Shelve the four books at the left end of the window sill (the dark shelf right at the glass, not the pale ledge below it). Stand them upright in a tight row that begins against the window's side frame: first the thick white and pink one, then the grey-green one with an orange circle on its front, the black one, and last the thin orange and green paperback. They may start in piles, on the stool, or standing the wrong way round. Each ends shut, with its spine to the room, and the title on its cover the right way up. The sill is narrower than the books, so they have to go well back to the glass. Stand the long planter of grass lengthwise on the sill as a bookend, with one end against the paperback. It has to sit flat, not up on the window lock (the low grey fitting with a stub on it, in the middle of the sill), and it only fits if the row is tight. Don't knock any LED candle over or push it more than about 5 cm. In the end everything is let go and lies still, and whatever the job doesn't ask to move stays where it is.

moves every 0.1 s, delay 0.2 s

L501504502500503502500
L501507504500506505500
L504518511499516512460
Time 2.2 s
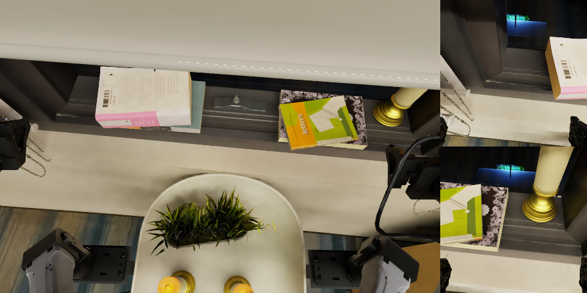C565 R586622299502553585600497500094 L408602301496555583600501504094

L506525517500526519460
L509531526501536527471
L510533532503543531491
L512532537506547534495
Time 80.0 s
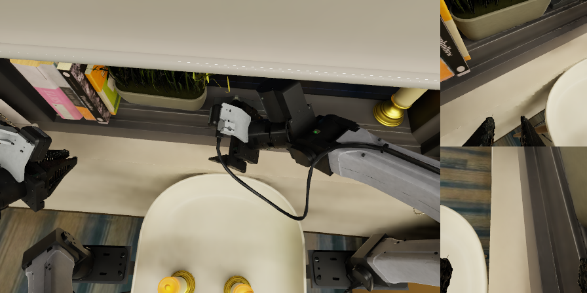C565 R494644314424561522515483597093 L429624296546558567582501443022

hold
hold
hold
hold
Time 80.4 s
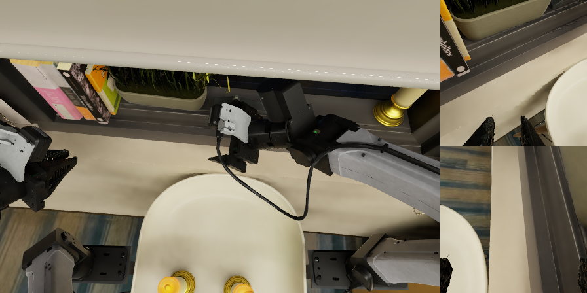C565 R494644314424561522515483597093 L429624296546558567582501443022

done
